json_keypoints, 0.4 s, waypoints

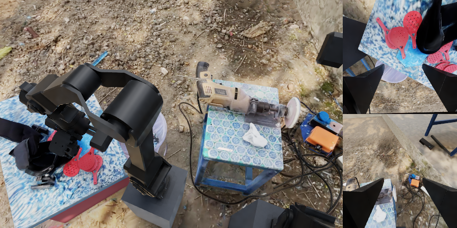R 352 -168 279, 76 0 -65, 1 -100 2, 86. L 49 405 23, 11 1 -99, 4 100 2, 86. Camera -131 70 639, 48 19 -86, 38 -93 0
{"right": {"points": [260.3, -167.8, 356.6, 350.8, -115.2, 277.5, 352.2, -221.1, 279.7]}, "left": {"points": [36.1, 403.9, 142.7, 51.2, 458.2, 24.2, 46.5, 352.3, 22.5]}}

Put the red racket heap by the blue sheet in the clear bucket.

{"right": {"points": [260.2, -167.8, 356.7, 350.7, -115.2, 277.7, 352.2, -221.1, 279.8]}, "left": {"points": [19.1, 400.4, 134.0, 26.3, 450.5, 12.9, 38.5, 345.3, 16.5]}}
